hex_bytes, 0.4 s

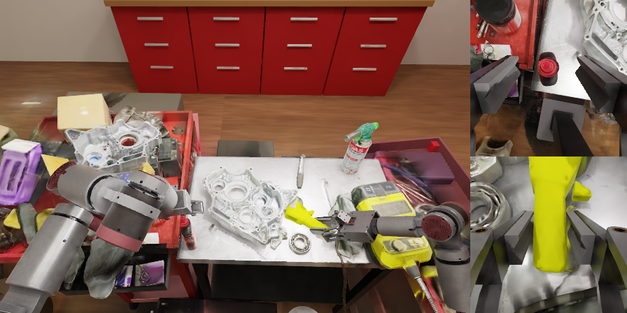R 260 833 427, -53 75 40, 59 -1 81, 33. L -158 673 382, -5 93 37, 99 -1 15, 58. Camera 857, -1 75 66, 100 1 0

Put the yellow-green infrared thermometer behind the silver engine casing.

8137FE7A280B770813FFF800800800800800800467
